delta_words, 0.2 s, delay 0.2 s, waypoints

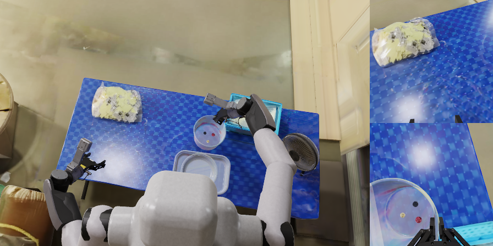R 150 1408 489, -41 90 12, 40 6 91, 5. L -398 1373 282, 26 82 51, 88 1 -47, 70. Camera 1548, 0 95 31, 100 0 0

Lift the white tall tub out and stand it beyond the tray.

R down 22 tipnear 1 open 21
